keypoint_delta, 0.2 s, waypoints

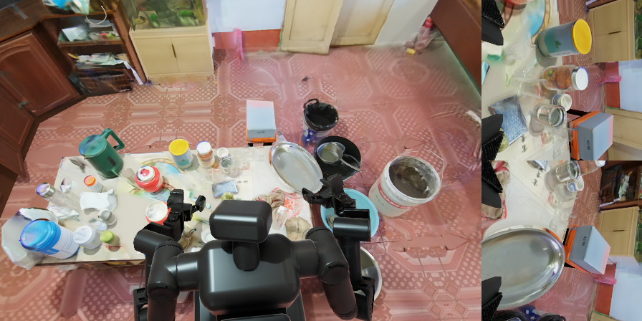R 295 1111 517, -38 57 73, 89 1 45, 82. L -241 1113 470, 8 58 81, 100 -1 -9, 82. Camera 1335, -2 87 50, 100 2 0

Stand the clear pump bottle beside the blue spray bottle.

R506505488482497475467500499
